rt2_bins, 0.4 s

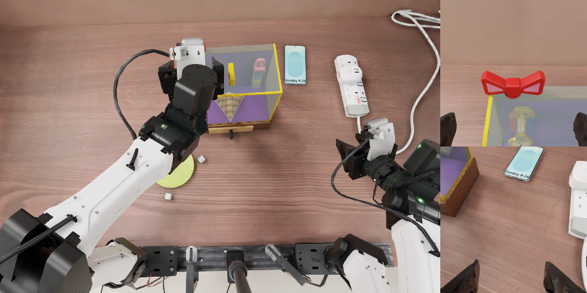R 273 -277 149, 77 24 -58, 29 -96 -1, 45. L 430 92 252, 93 5 -36, 4 -100 -2, 86. Camera 63 33 785, 30 0 -95, -1 -100 -1

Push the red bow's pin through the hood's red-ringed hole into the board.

0 128 128 128 128 128 128 137 128 128 128 127 128 128 24
